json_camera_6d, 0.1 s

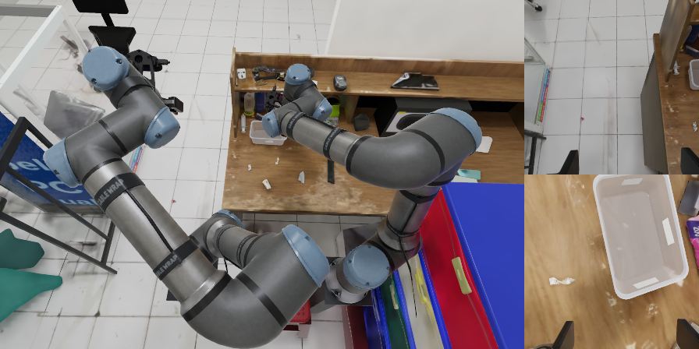R 104 -197 1154, -3 39 92, 26 -89 38, 88. L -292 -184 798, -4 2 100, 100 3 4, 87. Camera 1034, 2 -52 -86
{"right": {"position": [0.104, -0.197, 1.154], "rotation": [-0.965, -0.251, 0.075, 0.260, -0.886, 0.383], "gripper": 0.088}, "left": {"position": [-0.292, -0.184, 0.798], "rotation": [0.030, -0.999, 0.024, 0.999, 0.031, 0.039], "gripper": 0.087}}

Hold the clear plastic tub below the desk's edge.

{"right": {"position": [0.063, -0.170, 1.212], "rotation": [-0.998, -0.063, 0.015, 0.064, -0.900, 0.432], "gripper": 0.088}, "left": {"position": [-0.292, -0.184, 0.798], "rotation": [0.030, -0.999, 0.024, 0.999, 0.031, 0.039], "gripper": 0.087}}
